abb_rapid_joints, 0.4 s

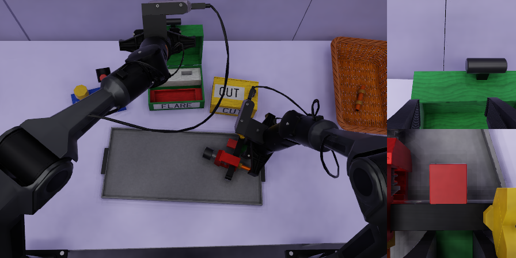R joints 14 104 -44 31 25 -85, 293 -181 23, 11 29 -95, 94 -35 0, 26. L joints -38 121 -98 55 38 -78, 514 48 204, 78 5 -62, 6 -100 1, 50. Camera -4 -6 855, 39 -4 -92, -1 -100 4
T_ROB_R: MoveAbsJ [13.5,103.9,-44.0,31.1,25.2,-85.3], vmax, fine, tool0;
T_ROB_R: g_MoveTo 26.0;
T_ROB_L: MoveAbsJ [-37.7,121.3,-98.3,55.3,37.7,-77.6], vmax, fine, tool0;
T_ROB_L: g_MoveTo 50.3;

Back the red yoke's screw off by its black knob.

T_ROB_R: MoveAbsJ [16.1,97.1,-43.5,20.9,26.3,-74.3], vmax, fine, tool0;
T_ROB_R: g_MoveTo 0.6;
T_ROB_L: MoveAbsJ [-35.9,109.7,-90.0,43.6,31.2,-58.5], vmax, fine, tool0;
T_ROB_L: g_MoveTo 50.2;
